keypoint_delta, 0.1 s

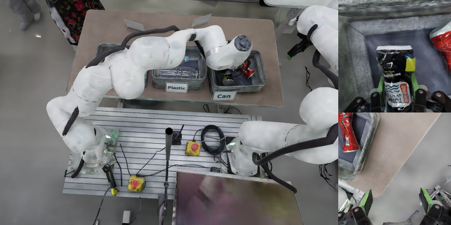R 620 813 585, 0 100 0, 85 0 53, 87. L 325 954 568, 10 97 20, 99 -11 5, 45. Camera 1004, 1 94 33, 100 -1 0

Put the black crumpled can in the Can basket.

R500500500505500502497500498 L500518499468503500536496504
